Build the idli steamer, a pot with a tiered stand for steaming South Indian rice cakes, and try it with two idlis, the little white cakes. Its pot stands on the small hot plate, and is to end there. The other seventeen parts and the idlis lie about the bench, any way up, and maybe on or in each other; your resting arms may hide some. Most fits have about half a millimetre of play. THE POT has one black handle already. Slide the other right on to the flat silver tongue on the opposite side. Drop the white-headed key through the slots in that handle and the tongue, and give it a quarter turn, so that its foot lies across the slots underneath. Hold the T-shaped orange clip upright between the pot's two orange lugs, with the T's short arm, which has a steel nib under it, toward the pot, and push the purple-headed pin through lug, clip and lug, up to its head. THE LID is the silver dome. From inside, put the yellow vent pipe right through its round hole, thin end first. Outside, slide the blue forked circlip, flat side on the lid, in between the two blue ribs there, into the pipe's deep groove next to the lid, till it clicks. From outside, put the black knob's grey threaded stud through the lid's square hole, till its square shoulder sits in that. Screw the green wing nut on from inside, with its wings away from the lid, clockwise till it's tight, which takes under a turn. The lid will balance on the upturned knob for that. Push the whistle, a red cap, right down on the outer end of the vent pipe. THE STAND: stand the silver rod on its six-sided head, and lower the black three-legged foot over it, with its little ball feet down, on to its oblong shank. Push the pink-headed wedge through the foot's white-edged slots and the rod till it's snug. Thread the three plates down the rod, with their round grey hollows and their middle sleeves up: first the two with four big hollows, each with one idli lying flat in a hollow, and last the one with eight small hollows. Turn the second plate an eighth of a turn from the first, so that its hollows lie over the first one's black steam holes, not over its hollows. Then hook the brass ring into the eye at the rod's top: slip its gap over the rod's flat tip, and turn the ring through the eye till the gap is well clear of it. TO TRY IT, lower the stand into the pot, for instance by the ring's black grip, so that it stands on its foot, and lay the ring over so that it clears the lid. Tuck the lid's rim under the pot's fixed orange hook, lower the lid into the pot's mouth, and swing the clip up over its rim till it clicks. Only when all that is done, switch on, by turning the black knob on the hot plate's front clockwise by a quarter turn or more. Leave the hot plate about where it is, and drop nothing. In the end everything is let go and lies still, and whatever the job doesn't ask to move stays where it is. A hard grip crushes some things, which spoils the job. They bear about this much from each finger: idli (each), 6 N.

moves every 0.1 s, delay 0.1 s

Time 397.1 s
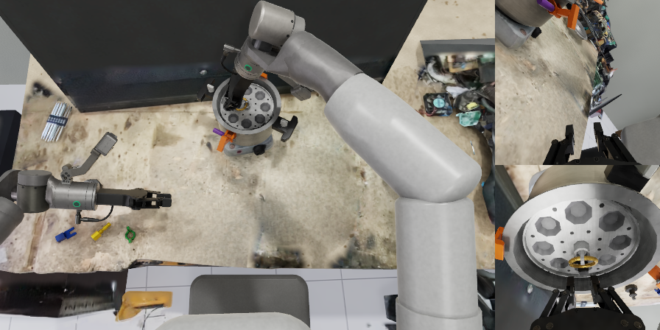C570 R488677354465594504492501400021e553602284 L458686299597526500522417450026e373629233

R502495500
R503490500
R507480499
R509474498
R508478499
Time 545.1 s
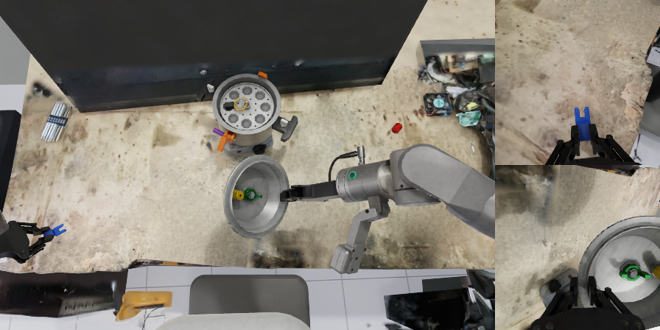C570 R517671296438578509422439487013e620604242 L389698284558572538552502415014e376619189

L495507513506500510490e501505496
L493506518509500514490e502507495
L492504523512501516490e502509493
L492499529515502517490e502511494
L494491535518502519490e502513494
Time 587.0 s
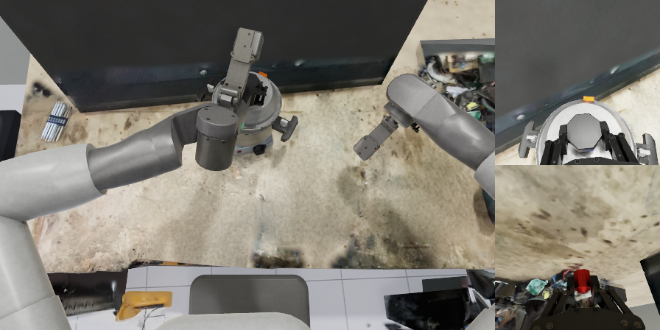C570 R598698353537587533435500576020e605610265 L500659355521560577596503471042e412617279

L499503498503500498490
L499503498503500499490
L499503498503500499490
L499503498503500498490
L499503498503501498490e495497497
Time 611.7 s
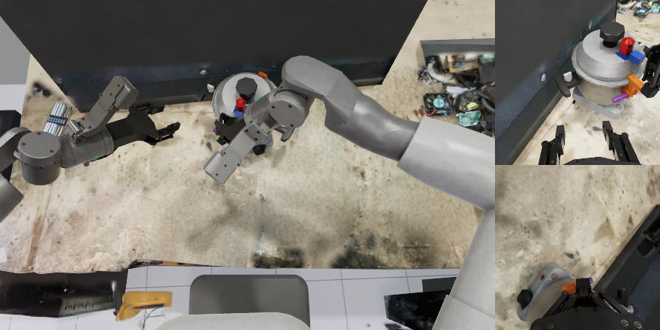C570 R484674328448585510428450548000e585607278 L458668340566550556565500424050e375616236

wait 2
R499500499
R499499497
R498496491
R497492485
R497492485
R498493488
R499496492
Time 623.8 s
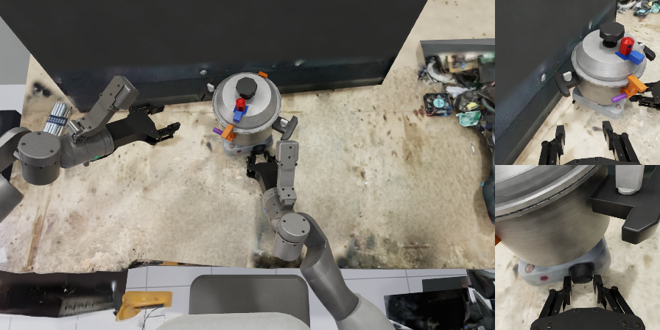C570 R506706334477547585596527511029e570695216 L458668340566550556565500424050e375616236

R500500500499500512500
R501500500499500508500
R501500500499500505500
hold
hold
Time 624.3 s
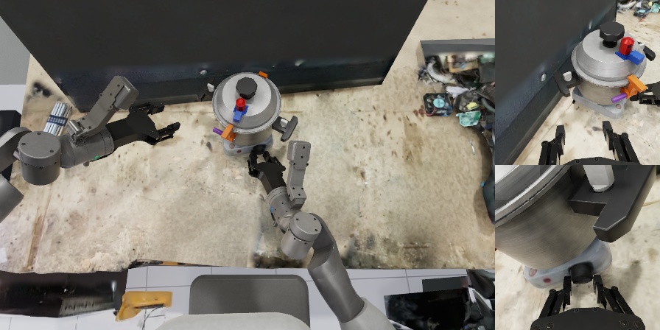C570 R506706334471545585591539510029e571694214 L458668340566550556565500424050e375616236

hold
hold
R501500500500500500514
R501500500500500500511
R500500500500500500507
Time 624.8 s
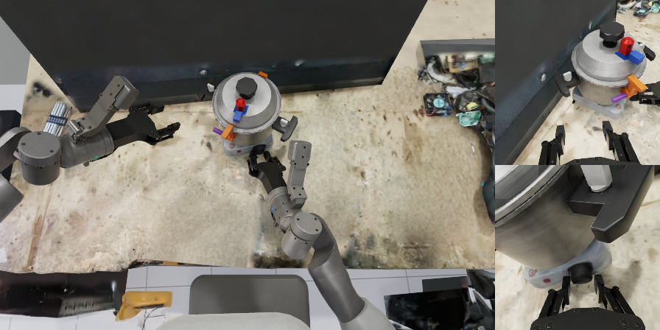C570 R506706334472545585591539510039e571694214 L458668340566550556565500424050e375616236

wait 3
R500499498
R501498497
R501496494501499499500
R502494493501499498500
R501495494501500492500
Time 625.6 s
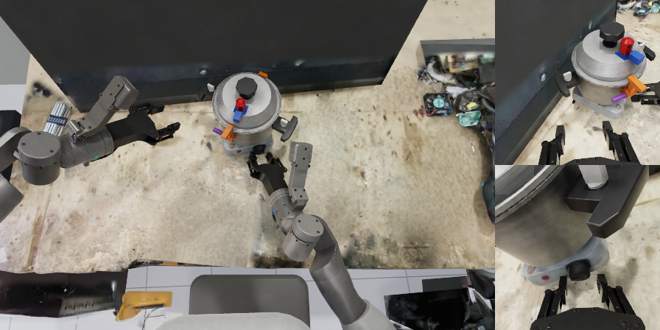C570 R507706332472546584592538510039e571694214 L458668340566550556565500424050e375616236

R500495496502500487500
R497495499503499483500
R496494500503499482500
R495495501503499482500
R496498501503499481500
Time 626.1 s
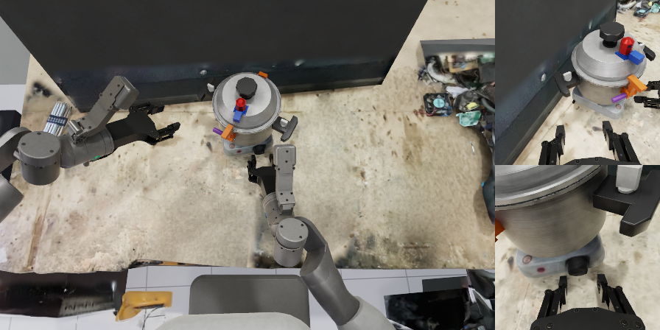C570 R508705331487549586599508511039e570694218 L458668340566550556565500424050e375616236

R496499500503499481500
R496498500503500481500
R496499501502500481500
R495499501502499482500
R497498501503499481500
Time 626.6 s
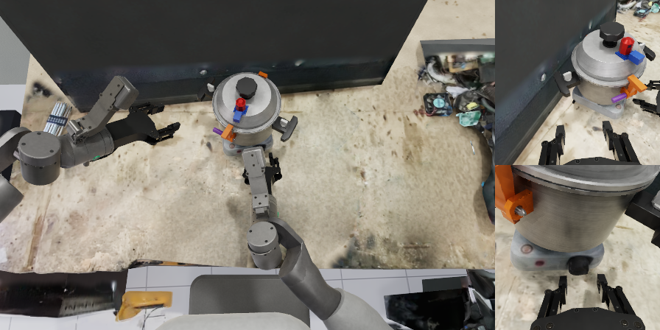C570 R508705331504547588596472511039e566695224 L458668340566550556565500424050e375616236

R497499500503499481500
R496500501502499485500
R497500503501500488500
R498500505501500493500
R498501505
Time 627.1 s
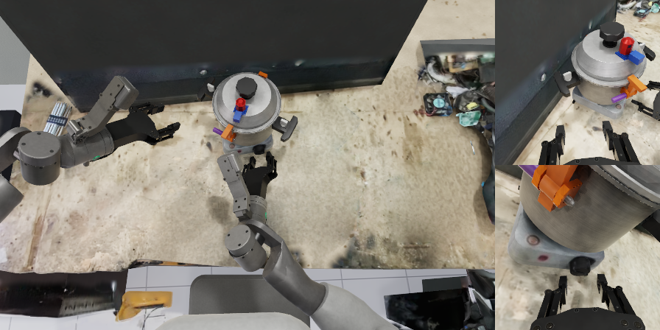C570 R507705332515542589586449510039e563694229 L458668340566550556565500424050e375616236

R500501506
R500502506e496501499
R501501505e496501498
R500502502
hold
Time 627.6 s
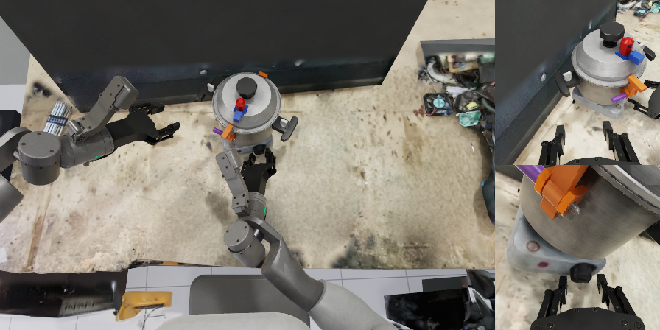C570 R507705334515542590585449510039e562694229 L458668340566550556565500424050e375616236

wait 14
R500502501500500500494
R500502501500500500494
R501501501500500499488
R501500501500500499488
R500500501500500500488
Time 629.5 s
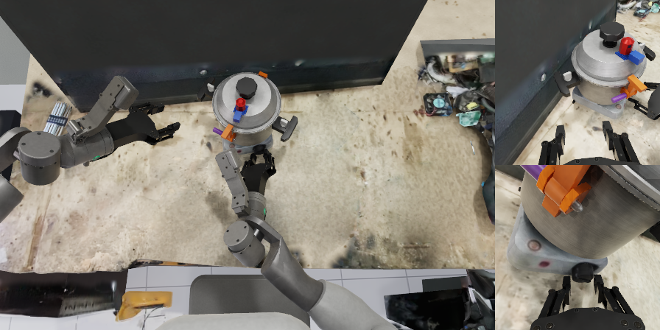C570 R507706334515542590585449510029e562694229 L458668340566550556565500424050e375616236

R500500500500500500488
R500500500500500500494
R500500500500500500494
R500500500500500502494
R500500500499500503504
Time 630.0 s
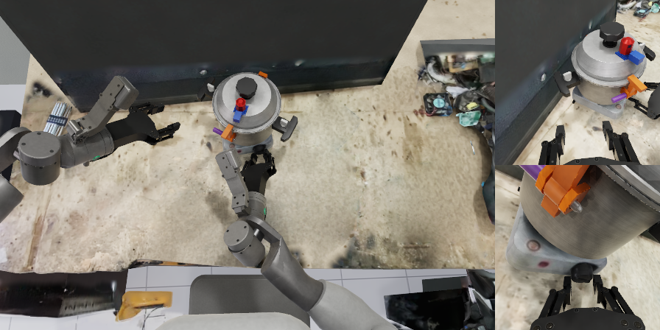C570 R507706334515542590585449510029e562694229 L458668340566550556565500424050e375616236

R499500500499500508500
R499500500499500511500
R499500500498500512500
R499500500498500513500
R499500500499500514500
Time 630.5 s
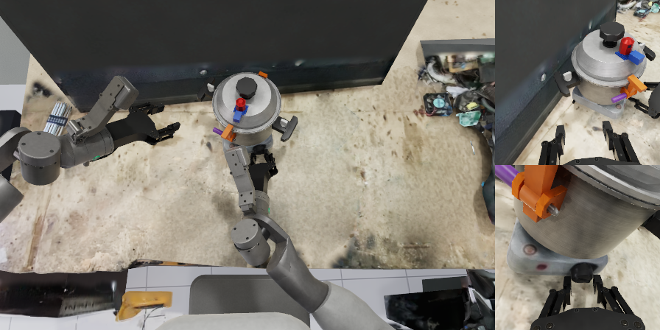C570 R507706334508546589593464510029e563695227 L458668340566550556565500424050e375616236

R500500500499500513500
R500500500498500513500
R500500500498500513500
R500500500498500513500e510499496
R500500500499500513500e511499497
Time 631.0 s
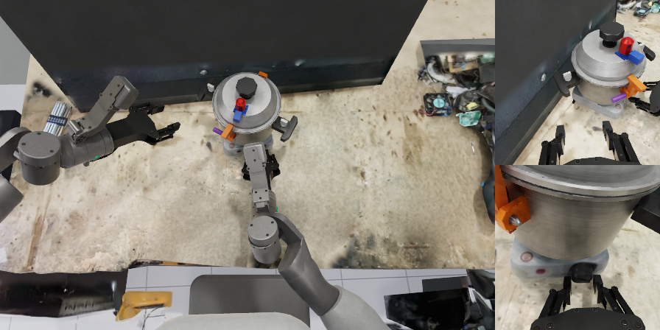C570 R506706334497548587599487511029e566695223 L458668340566550556565500424050e375616236

R500500500499499512500
R500500500498499512500
R500500499498500512500
R500500499499500512500
R500500499499500513500
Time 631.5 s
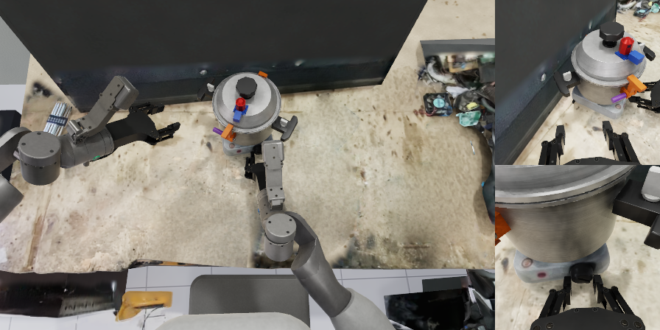C570 R506706334486548586599509511029e569695220 L458668340566550556565500424050e375616236

R500500499498500513500
R500499499498500512500
R501499499498500512500
R501500499499500512500
R501500500499500511500
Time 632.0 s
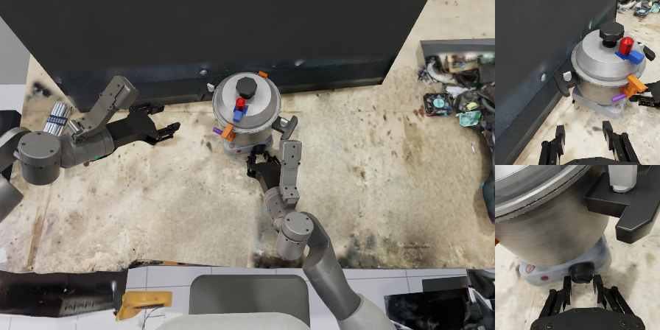C570 R506706334475546585594531511029e571694216 L458668340566550556565500424050e375616236

R501500499499501508500
R501500499499501505500
hold
hold
hold
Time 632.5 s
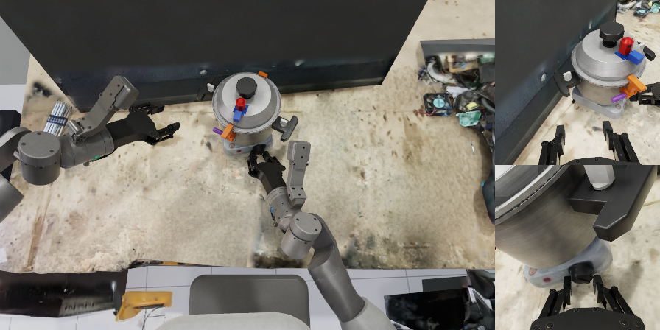C570 R506706334471545585591539511029e571694214 L458668340566550556565500424050e375616236

hold
R501500500500500500514
R501500500500500500511
R500499500500500500507
hold
R499498500
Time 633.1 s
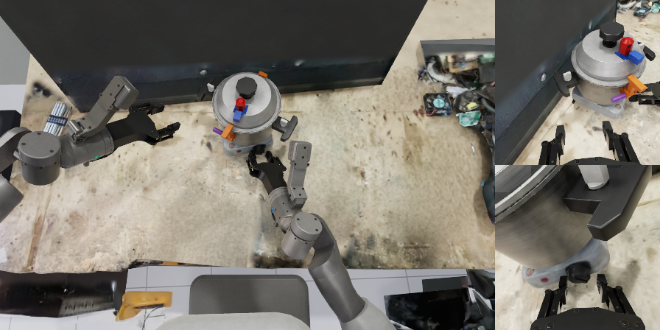C570 R506706334472545585592539510039e571694213 L458668340566550556565500424050e375616236

R499498500
R500497497
R501496495
R503492489
R506489485
R507487482
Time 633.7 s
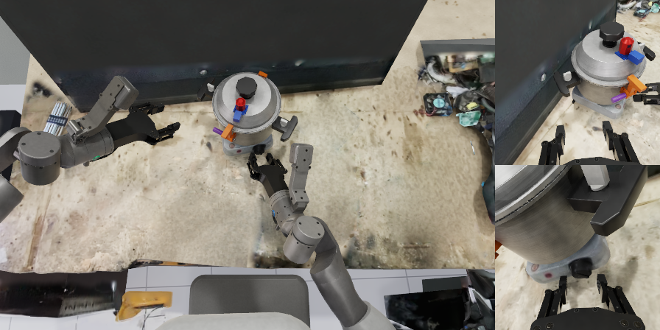C570 R507703330471545585591539510039e572694211 L458668340566550556565500424050e375616236

R507487482
R504491487
R503494492
R502498496
R501499499
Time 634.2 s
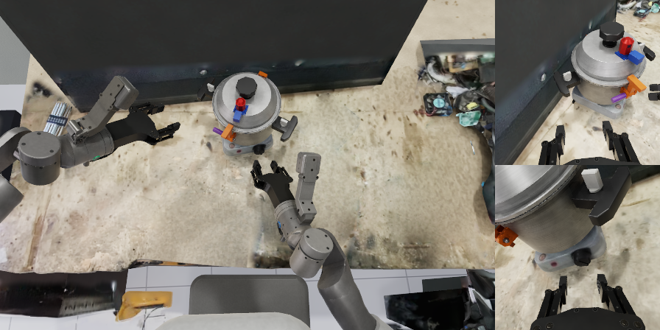C570 R509699325471545585591539510039e574693207 L458668340566550556565500424050e375616236

R501500500
hold
hold
hold
hold
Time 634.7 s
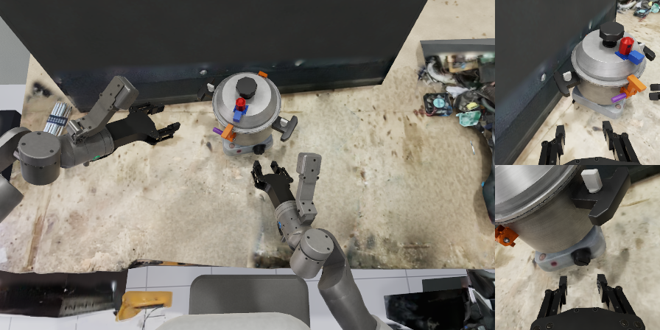C570 R509699325471545585591539510039e574693206 L458668340566550556565500424050e375616236

hold
hold
hold
hold
hold
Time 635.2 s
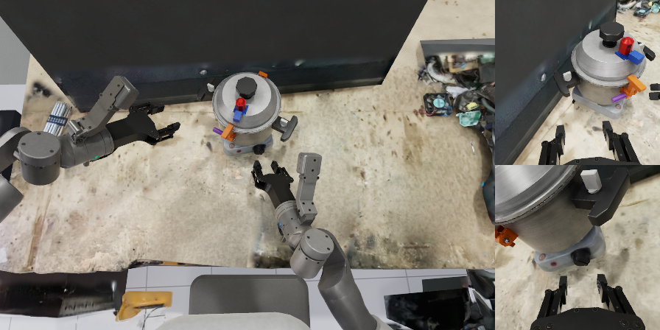C570 R509699325471545585591539510039e574693206 L458668340566550556565500424050e375616236

hold
hold
hold
hold
hold
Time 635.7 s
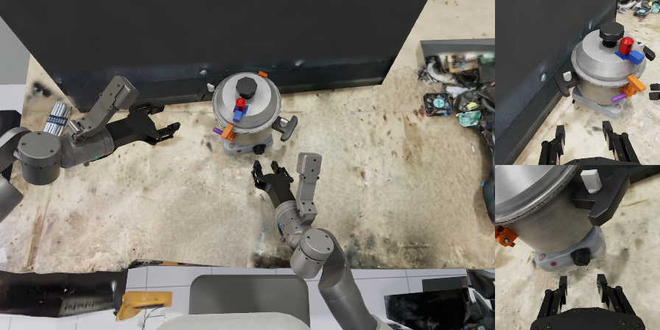C570 R509699325471545585591539510039e574693206 L458668340566550556565500424050e375616236

done
